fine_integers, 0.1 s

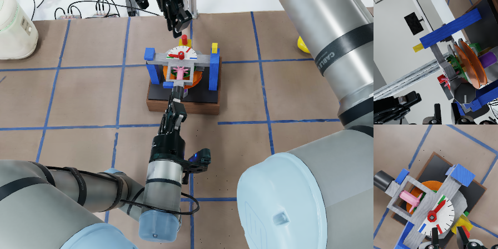R 679 25 286, 0 1 -100, 85 52 0, 25. L 521 29 218, 99 -9 -7, -2 44 -90, 16. Camera 177 -28 802, 42 4 -91, -1 -100 -5
67933,2473,28607,-15280,-27348,-144,2504,52081,2945,21756,-8456,14998,-9085,1555

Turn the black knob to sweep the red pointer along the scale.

67934,2474,28595,-15288,-27351,-158,2567,50314,2827,18780,-8321,14269,-9726,1551
